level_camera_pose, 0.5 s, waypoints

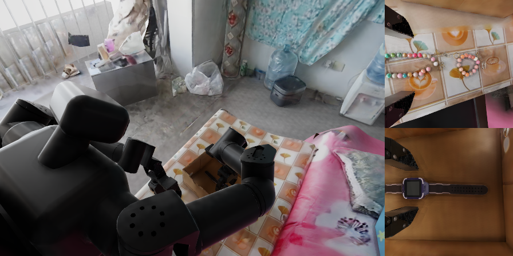R 154 935 544, 0 100 0, 76 -1 65, 40. L -94 940 457, 29 91 -29, -72 0 -70, 61. Camera 963, 0 70 71, 100 0 0
R539734386500600500576499565040 L477735364529591471428500430061

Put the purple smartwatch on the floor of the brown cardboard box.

R538735385500600500576500565000 L476736364528591471429500430060
